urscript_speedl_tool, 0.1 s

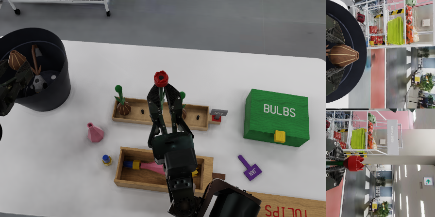R -4 540 312, -16 -7 98, 99 0 16, 8. L -378 621 427, 7 35 93, 100 1 -8, 42. Camera 831, 0 90 43, 100 0 0

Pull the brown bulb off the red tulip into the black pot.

speedl(in_tool([-0.023, 0.071, 0.020, -0.25, -0.15, 1.20]), a=5) # right
rq_move(245) # right
speedl(in_tool([0.000, 0.000, 0.000, 0.00, 0.00, 0.00]), a=5) # left
rq_move(92) # left
